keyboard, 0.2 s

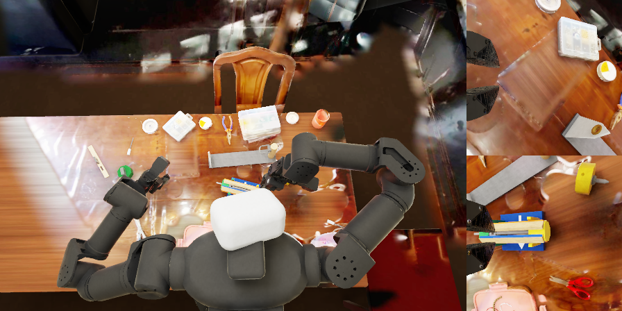R 111 1100 259, -27 96 1, -26 -7 -96, 12. L -309 1194 339, 12 86 49, 77 23 -59, 24. Camera 1325, 0 94 33, 100 0 0

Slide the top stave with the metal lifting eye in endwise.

R> x1 L> a54 f3 w9 i1 q11 l1
